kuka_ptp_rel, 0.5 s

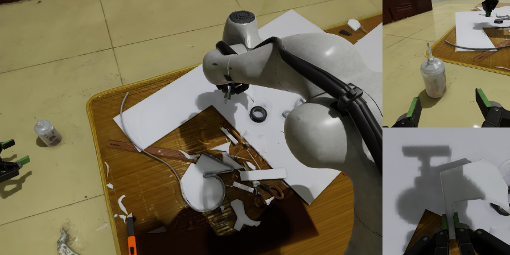R joints 11 34 -8 -101 6 134 36, 663 -242 78, 0 0 -100, -58 -82 0, 12. L joints -92 -74 118 -100 -13 129 112, 629 472 95, 48 -82 -30, -85 -52 5, 88. Camera 80 67 936, 49 -14 -86, -28 -96 0

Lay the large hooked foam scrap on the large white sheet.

R: PTP_REL {A1 -2.95, A2 15.44, A3 1.52, A4 19.97, A5 -0.09, A6 -4.15, A7 -4.15}
R: GRIP(0.0)
L: PTP_REL {A1 7.17, A2 2.66, A3 -5.45, A4 -3.76, A5 -1.04, A6 -20.48, A7 -9.28}
L: GRIP(87.5)
